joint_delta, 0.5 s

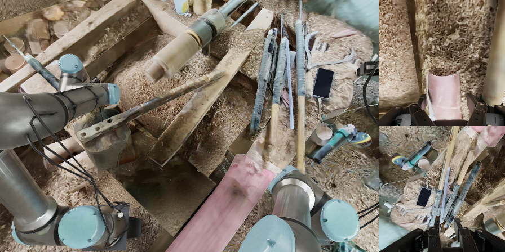R joints 44 -128 109 -94 -69 -41, 372 -444 448, 50 -1 -86, 2 100 0, 29. L joints 87 -64 113 -148 -79 -51, 593 538 23, 17 19 -97, -76 66 0, 75. Camera -17 48 968, 42 1 -91, -2 -100 -2

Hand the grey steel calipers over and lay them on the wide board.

L500463487550500500499
